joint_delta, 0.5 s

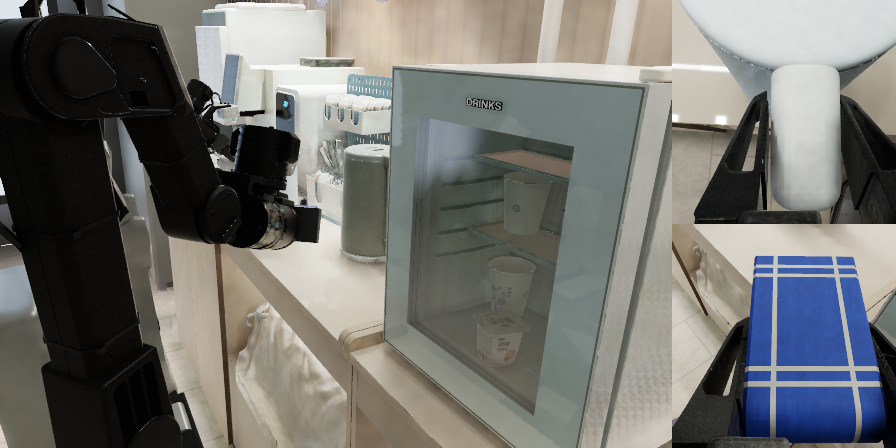R joints 38 90 -20 -45 12 -5, 255 -79 248, 59 73 -36, 78 -63 0, 52. L joints 36 106 -52 -2 -23 23, 349 506 211, 71 5 -70, 7 -100 0, 32. Camera -4 -720 494, 43 84 -33, 89 -45 1

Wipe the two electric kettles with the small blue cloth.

R500500500502500500459 L503499496499503498523
